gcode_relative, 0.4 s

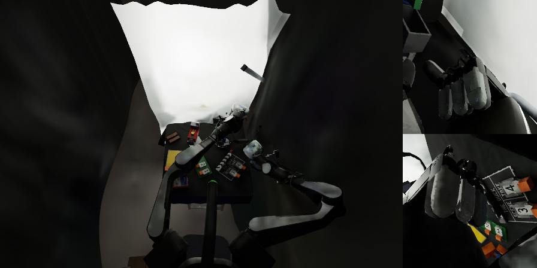R 424 -270 91, 0 1 -100, -92 -40 0, 97, tips 26 133 65, 32 7 74, 20 72 4, 37 72 -9, 51 70 -22. L 590 -174 190, -17 -37 -91, 90 -43 1, 16, tips 28 -94 80, 26 -51 81, 14 -73 20, 29 -74 7, 44 -78 -6. Camera -118 18 1182, 54 2 -84, 1 -100 -1

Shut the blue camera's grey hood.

T2 G91 G1 X-2.6 Y-5.0 Z-14.0 A0.3 B0.4 C-2.5 S25.7
T2 M100 (thumb) -0.1 -1.9 0.5
T2 M100 (index) 0.1 1.1 0.4
